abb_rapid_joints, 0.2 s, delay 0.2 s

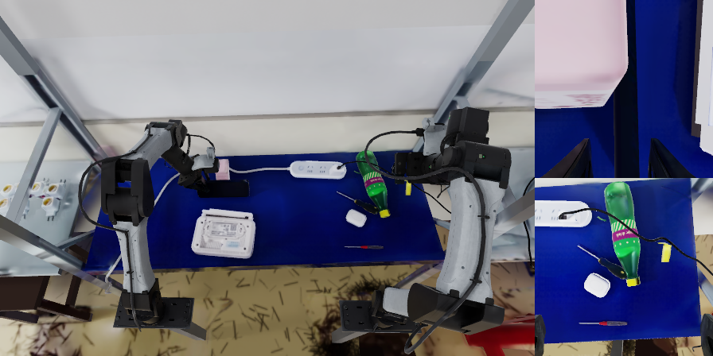R joints -12 77 99 -84 -7 -10, 278 -351 319, 48 2 -88, 0 -100 -2, 97. L joints -3 128 99 -72 31 84, 382 201 57, -18 -51 -84, -97 -2 22, 36. Camera -132 -18 972, 51 2 -86, 2 -100 -1
T_ROB_R: MoveAbsJ [-12.4,77.3,99.4,-84.0,-6.9,-10.5], vmax, fine, tool0;
T_ROB_R: g_MoveTo 97.1;
T_ROB_L: MoveAbsJ [-3.4,127.7,99.3,-71.6,30.9,84.5], vmax, fine, tool0;
T_ROB_L: g_MoveTo 36.0;

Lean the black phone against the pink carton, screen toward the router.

T_ROB_R: g_MoveTo 98.2;
T_ROB_L: MoveAbsJ [-3.5,127.2,99.8,-72.5,30.9,84.4], vmax, fine, tool0;
T_ROB_L: g_MoveTo 36.5;
